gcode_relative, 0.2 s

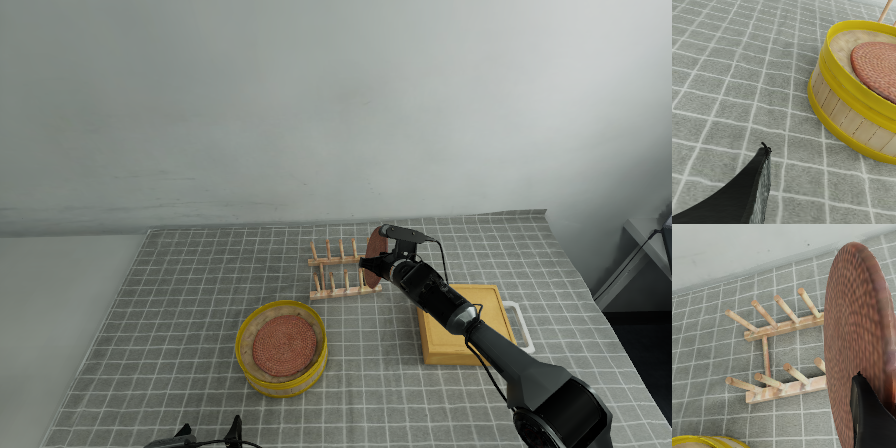R 480 -66 239, 75 18 -64, -1 -96 -28, 7. L 170 295 121, 90 -2 -43, 7 -98 19, 100. Camera -41 29 890, 70 1 -71, -1 -100 -3

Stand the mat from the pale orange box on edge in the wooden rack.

T1 G91 G1 X13.9 Y17.9 Z2.3 A-4.9 B-0.9 C1.9 S0.0
